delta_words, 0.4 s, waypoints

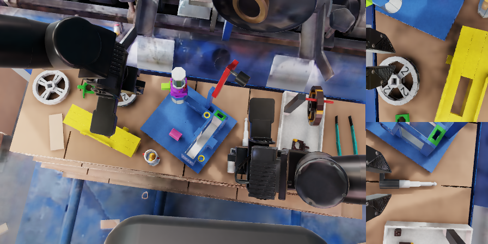R 160 786 120, 9 96 25, 99 -7 -8, 36. L -135 783 291, 4 98 19, -98 0 19, 21. Camera 773, 0 97 25, 100 0 0

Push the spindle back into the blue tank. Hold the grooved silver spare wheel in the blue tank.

R right 4 down 35 away 8 tipaway 0 close 1 L right 2 down 37 away 6 tipaway 0 open 1
